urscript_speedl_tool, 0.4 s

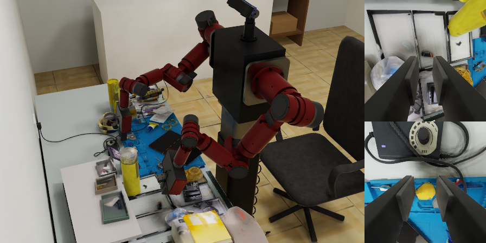R -283 1224 1667, -10 99 -9, -30 6 95, 28. L -65 1152 1228, -33 93 13, -21 -20 96, 18. Camera 1276, 0 56 83, 100 0 0

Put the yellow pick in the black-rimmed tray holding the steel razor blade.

speedl(in_tool([-0.018, -0.048, 0.003, 0.17, 0.00, 0.58]), a=5) # right
rq_move(176) # right
speedl(in_tool([0.000, 0.000, 0.000, 0.00, 0.00, 0.00]), a=5) # left
rq_move(195) # left
